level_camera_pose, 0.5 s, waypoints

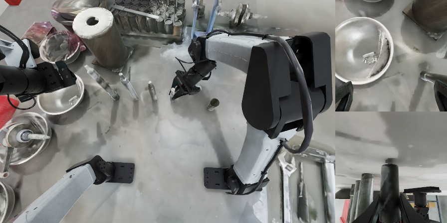R 13 486 232, -63 71 -31, 46 2 -89, 22. L -353 340 211, -21 85 49, 92 1 38, 97. Camera 540, -2 95 31, 100 2 0
R503622308437571469546502411022 L412585303479585549592501538097

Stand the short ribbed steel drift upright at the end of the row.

R504625308437570468546501411060 L412585303479585549593501538098
